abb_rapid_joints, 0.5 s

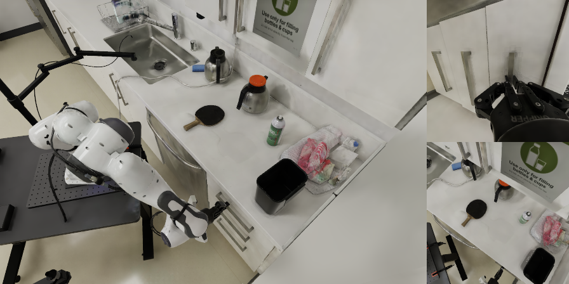R joints -56 57 13 -101 91 128 -68, 590 -306 -118, 81 41 -41, 36 19 91, 16. Camera 435 -736 980, 13 59 -79, 98 -21 0
MoveAbsJ [-55.7,56.7,13.3,-101.3,90.7,127.8,-67.6], vmax, fine, tool0;
g_MoveTo 16.5;

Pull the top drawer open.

MoveAbsJ [-65.7,53.2,6.0,-107.4,80.8,117.6,-69.8], vmax, fine, tool0;
g_MoveTo 0.0;
